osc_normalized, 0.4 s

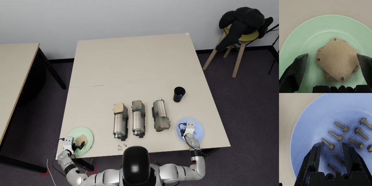R 285 -333 20, 62 -13 -77, -21 -98 -1, 34. L 263 403 41, 75 -21 -62, -26 -97 2, 81. Camera -86 -8 1174, 52 -2 -85, -7 -100 -2

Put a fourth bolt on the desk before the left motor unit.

[0.003, 0.002, -0.001, 0.004, -0.004, 0.000, 1.00, 0.000, 0.000, 0.000, 0.000, 0.000, 0.000, -1.00]
